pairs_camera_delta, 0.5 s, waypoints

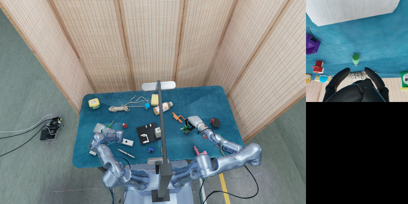R 260 190 1327, -64 58 50, -30 -79 53, 15, tips -28 101 106, -50 113 131, -52 87 95, -55 85 65, -70 83 53. L -399 221 1476, 31 -8 95, -91 -31 27, 28, tips 21 100 115, 44 119 138, 38 76 82, 48 74 63, 62 70 51. Camera 1406, -1 -54 -84

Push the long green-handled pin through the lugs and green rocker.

R: position x=+0 y=+0 z=+0 rotation rx=+0.0 ry=+0.0 rz=+0.1 grip=-15 thumb thumb_x=+0 thumb_y=+0 thumb_z=+1 index index_x=+0 index_y=+0 index_z=+0 | L: position x=+18 y=-2 z=+47 rotation rx=-0.7 ry=-2.4 rz=+1.9 grip=+7 thumb thumb_x=+0 thumb_y=+0 thumb_z=-1 index index_x=+0 index_y=+0 index_z=+0 little little_x=+0 little_y=+0 little_z=+0
